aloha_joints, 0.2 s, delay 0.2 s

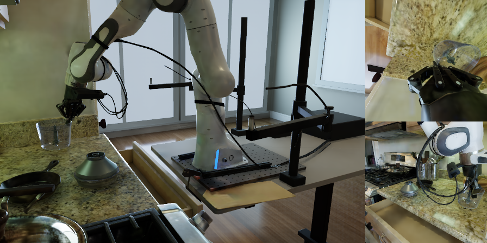R joints -8 13 -26 -131 13 159 17, 497 -341 96, 24 -16 -96, 86 50 13, 5. Camera 538 982 416, -38 -89 -25, -92 39 0
[-0.140, 0.218, -0.446, -2.289, 0.226, 2.772, 0.302, 0.06]

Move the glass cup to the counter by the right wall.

[-0.139, 0.218, -0.446, -2.289, 0.224, 2.774, 0.308, 0.37]
